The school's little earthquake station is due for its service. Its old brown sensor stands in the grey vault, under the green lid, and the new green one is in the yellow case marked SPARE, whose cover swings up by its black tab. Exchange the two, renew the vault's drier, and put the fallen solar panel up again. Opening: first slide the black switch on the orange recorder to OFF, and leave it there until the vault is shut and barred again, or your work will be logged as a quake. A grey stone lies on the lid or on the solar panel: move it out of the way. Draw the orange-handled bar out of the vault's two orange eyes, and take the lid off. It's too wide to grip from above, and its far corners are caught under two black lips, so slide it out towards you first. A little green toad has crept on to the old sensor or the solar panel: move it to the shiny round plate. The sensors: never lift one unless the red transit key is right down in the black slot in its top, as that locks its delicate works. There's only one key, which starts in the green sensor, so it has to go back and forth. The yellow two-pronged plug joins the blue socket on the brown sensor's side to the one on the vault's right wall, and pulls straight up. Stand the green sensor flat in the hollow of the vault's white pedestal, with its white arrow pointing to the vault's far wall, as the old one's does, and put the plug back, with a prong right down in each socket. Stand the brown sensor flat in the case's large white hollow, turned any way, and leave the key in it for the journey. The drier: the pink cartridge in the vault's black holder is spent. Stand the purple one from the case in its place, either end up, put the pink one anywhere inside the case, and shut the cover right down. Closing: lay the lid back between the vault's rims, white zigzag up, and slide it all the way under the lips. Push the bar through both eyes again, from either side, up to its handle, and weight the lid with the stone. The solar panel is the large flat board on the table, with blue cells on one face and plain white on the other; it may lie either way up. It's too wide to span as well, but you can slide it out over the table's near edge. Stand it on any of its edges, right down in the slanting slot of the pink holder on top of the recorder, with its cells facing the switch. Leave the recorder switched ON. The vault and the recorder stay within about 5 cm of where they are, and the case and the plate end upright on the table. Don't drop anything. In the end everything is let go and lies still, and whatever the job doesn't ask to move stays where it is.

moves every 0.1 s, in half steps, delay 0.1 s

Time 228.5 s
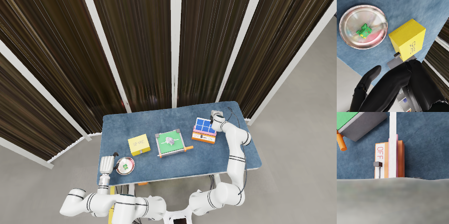C557 R569785412453586482523532592008e576686336 L405782342551572547495448585044e384715275

R498504498
hold
hold
hold
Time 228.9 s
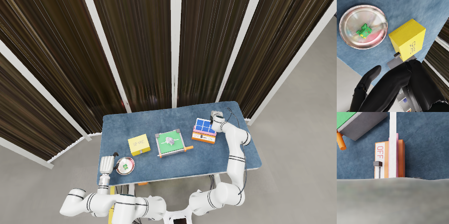C557 R569786412453587482523532592008e576686336 L405782342551572547495448585044e384715275

R498500500500500502540
R498500500500500502540
R498500500500500500523
R498498502500500500507
hold
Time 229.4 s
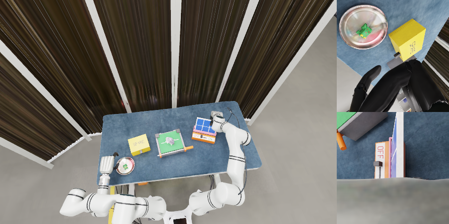C557 R569786411453586481523532592038e576686336 L405782342551572547495448585044e384715275

hold
hold
hold
R508484503
R517468506
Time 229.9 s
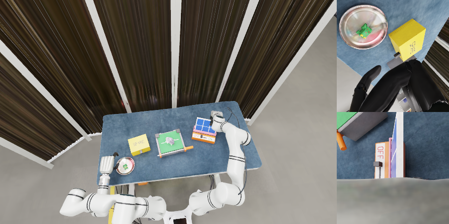C557 R569785411453586480522533592038e577685335 L405782342551572547495448585044e384715275

R525450513502494502500
R525446513504488504500
R513448507507480509500
R504454498507470509500
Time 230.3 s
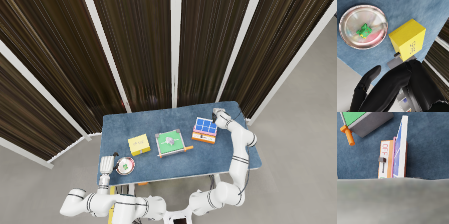C557 R572776412455586476511532594038e584683332 L405782342551572547495448585045e384715275

R491460489507468511500
R484464482507470513500
R477478473507468511500
R473490471509470511500
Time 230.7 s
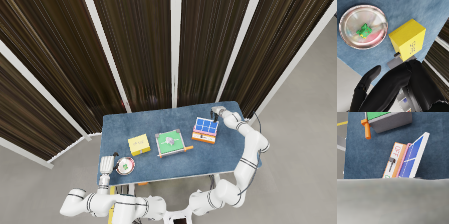C557 R569770408458585468484528595038e596684325 L405782342551572547495448585045e384715275

R471504467509468509500
R471512467509468509500
R467524468509470509500
R465532466511470509500
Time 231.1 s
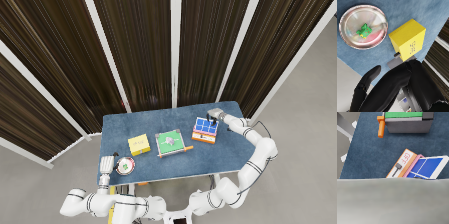C557 R563772402463586465459519589038e606693319 L405782342551572547495448585045e384715275

R467540468511468507500
R469546469511470507500
R471554473514472505500
R472558475516472504500
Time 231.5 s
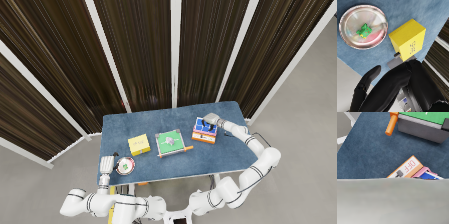C557 R558781397472590466438509578038e611711313 L405782342551572547495448585045e384715275

R478560480514474501500
R484554484512480501500
R487544489510486501500
R491536493508490501500
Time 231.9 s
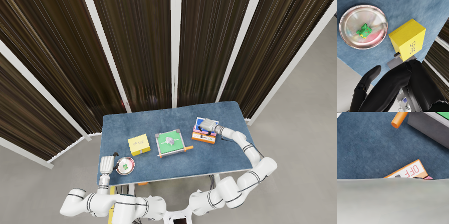C557 R554792394479594472425503566038e610728309 L405782342551572547495448585045e384715275

R494528495506492499500
R496524498504494498500
R498518498504494498500
R498516498504496498500
